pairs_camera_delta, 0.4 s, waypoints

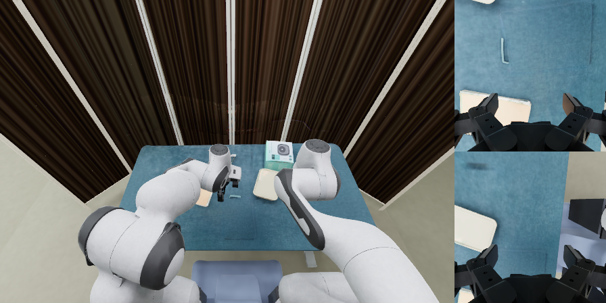R 278 192 863, 3 64 77, 3 77 -64, 85. L -23 201 1029, 2 64 77, -10 77 -63, 85. Camera 1095, -3 -65 -76

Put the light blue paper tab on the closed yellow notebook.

L: position x=+65 y=+37 z=+110 rotation rx=-1.3 ry=+1.6 rz=+1.1
